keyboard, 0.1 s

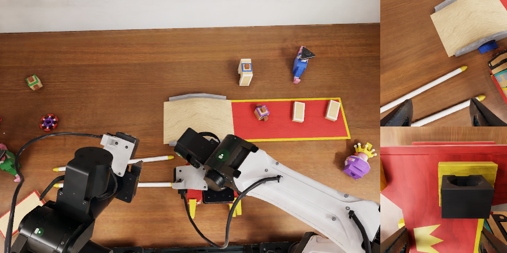R 61 682 110, -1 100 0, -4 0 100, 56. L -135 597 147, 23 75 62, 94 0 -34, 49. Camera 793, 0 93 36, 100 0 0

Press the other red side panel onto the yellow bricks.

R> d1 f2 s1 x41
